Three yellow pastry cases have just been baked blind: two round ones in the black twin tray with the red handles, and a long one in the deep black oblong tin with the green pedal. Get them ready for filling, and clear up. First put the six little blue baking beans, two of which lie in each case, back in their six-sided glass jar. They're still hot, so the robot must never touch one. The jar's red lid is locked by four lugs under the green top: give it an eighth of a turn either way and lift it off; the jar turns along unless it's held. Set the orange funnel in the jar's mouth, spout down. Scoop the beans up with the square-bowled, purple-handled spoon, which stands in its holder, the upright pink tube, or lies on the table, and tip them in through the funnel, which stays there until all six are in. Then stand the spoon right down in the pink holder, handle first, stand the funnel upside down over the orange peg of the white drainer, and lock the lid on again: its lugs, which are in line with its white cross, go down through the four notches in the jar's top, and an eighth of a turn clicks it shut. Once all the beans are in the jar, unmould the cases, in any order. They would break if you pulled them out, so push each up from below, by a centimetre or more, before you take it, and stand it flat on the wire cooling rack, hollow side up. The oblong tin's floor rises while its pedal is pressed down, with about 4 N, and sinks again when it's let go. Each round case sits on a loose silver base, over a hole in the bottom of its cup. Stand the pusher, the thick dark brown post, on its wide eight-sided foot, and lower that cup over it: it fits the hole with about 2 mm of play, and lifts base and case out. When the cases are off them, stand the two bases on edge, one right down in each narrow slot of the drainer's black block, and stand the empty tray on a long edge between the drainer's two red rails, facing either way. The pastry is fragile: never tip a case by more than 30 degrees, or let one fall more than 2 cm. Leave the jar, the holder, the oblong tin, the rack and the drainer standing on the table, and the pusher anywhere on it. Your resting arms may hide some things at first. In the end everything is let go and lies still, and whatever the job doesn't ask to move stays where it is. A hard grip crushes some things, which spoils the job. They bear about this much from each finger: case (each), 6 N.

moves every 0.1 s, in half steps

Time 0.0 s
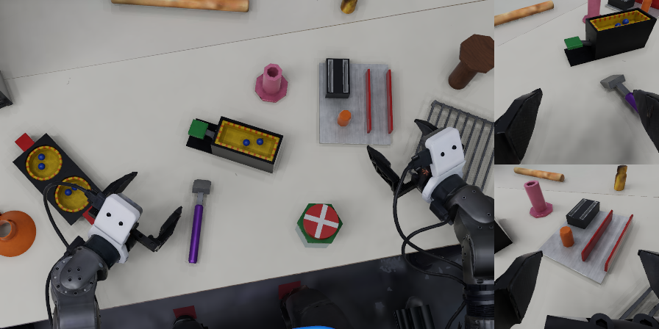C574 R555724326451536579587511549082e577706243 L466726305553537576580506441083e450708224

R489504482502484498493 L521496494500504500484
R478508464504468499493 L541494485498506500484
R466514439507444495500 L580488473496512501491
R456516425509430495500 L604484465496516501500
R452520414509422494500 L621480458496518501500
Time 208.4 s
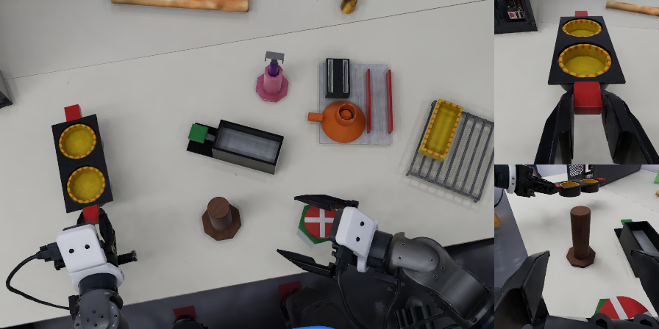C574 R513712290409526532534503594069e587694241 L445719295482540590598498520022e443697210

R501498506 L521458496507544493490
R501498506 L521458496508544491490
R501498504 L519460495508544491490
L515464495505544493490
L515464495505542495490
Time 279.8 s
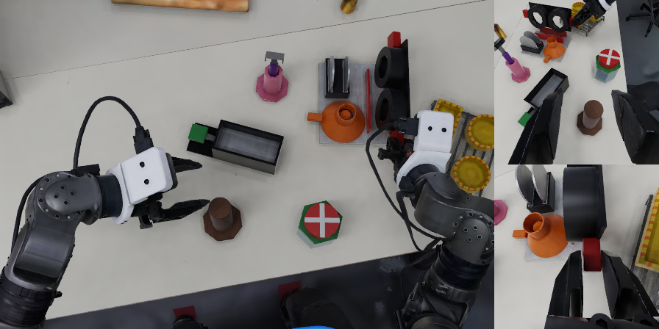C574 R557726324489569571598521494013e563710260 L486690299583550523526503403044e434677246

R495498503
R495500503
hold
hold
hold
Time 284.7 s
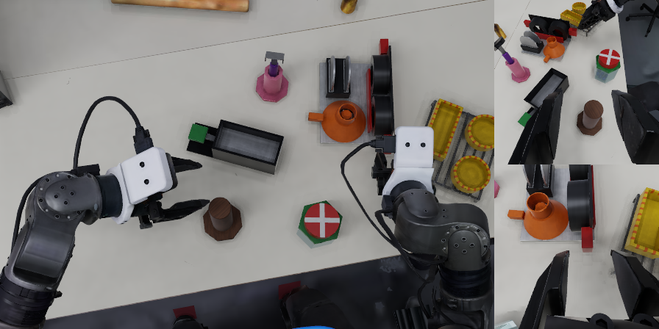C574 R555723318503570571600500496033e571708256 L486690299583550523526503403044e434677246

hold
hold
hold
hold
hold
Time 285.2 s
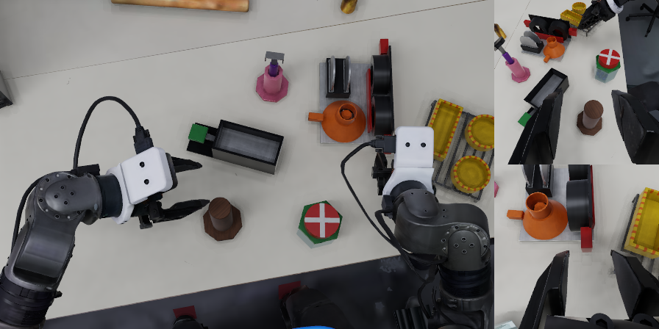C574 R555723318503570571600500496033e571708256 L486690299583550523526503403044e434677246

hold
hold
hold
hold
hold
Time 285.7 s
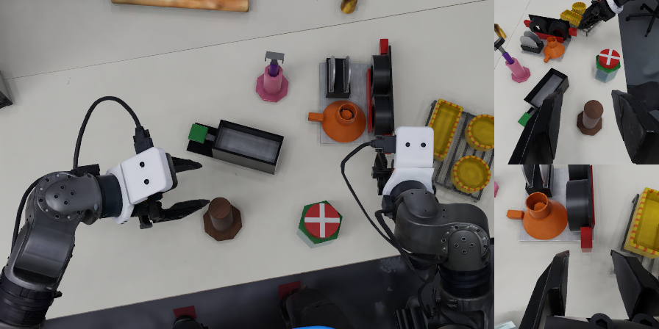C574 R555723318503570571600500496033e571708256 L486690299583550523526503403044e434677246

done
